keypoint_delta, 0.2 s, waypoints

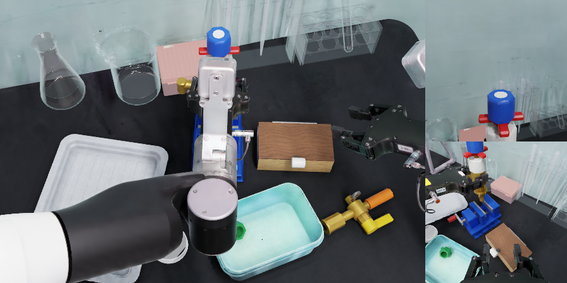R 196 639 428, -65 50 57, 65 0 76, 36. L 10 643 516, 4 17 99, 100 -2 -4, 35. Camera 852, 0 85 53, 100 0 0

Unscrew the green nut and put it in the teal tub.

R500500500503500504498500497 L500510499485500502512499500
